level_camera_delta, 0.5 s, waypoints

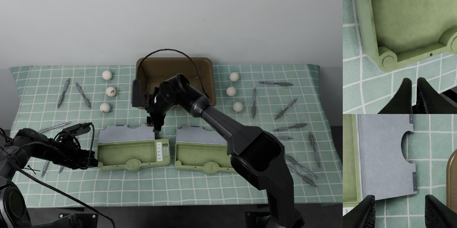R -60 740 334, -34 94 2, -2 -3 100, 42. L -238 772 188, 53 84 0, 84 -53 3, 5. Camera 871, 1 91 43, 100 -1 0

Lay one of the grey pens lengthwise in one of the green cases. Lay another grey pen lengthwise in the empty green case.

R576507473492539496500 L466503517499512518509
